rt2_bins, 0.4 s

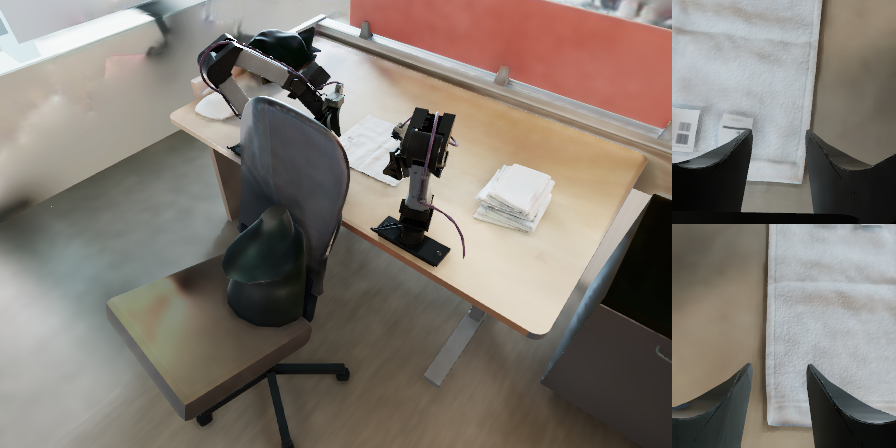R 179 -106 64, 0 93 -37, 100 2 4, 40. L 187 121 79, 11 -82 -57, -99 -14 0, 40. Camera -783 -674 965, 53 44 -73, 63 -78 -1

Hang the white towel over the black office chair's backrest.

0 128 128 128 129 129 128 137 127 128 122 127 129 131 137
